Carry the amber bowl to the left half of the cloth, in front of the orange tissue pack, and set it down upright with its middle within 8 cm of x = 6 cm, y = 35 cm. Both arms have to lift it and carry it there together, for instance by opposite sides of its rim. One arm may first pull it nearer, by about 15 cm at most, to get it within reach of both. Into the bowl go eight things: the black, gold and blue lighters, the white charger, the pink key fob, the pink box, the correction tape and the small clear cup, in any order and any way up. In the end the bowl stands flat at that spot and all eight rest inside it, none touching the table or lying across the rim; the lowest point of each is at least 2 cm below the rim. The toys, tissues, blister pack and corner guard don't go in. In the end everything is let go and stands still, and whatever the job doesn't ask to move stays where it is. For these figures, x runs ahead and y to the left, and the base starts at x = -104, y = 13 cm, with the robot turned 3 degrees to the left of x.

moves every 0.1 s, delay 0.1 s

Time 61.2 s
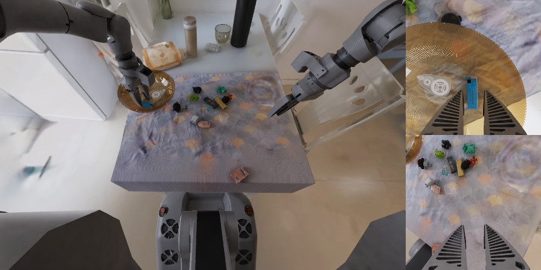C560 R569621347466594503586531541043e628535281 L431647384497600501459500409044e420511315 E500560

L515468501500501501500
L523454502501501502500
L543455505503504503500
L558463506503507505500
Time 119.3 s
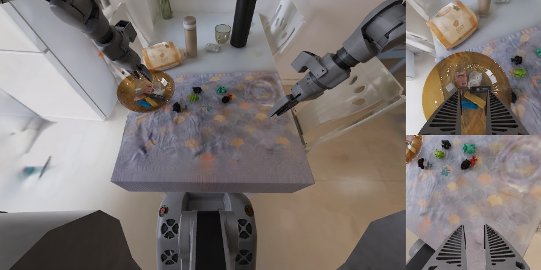C560 R569621347466594503586531541044e628535281 L438619394512593535595499468056e397506297 E500560

hold
hold
hold
hold
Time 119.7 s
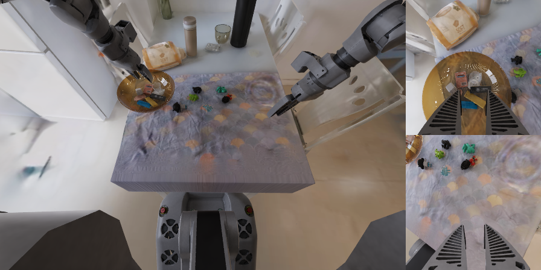C560 R569621347466594503586531541044e628535281 L438619394512593535595499468056e397506297 E500560

done
